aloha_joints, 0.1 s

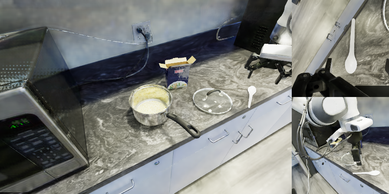R joints -15 9 1 -126 -5 138 47, 540 -149 109, 2 -4 -100, 86 51 0, 87. Camera 326 453 483, 68 -29 -67, -46 -89 -8
[-0.269, 0.152, 0.012, -2.197, -0.080, 2.405, 0.817, 1.00]

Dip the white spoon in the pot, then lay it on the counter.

[-0.268, 0.183, 0.011, -2.207, -0.084, 2.445, 0.823, 0.54]
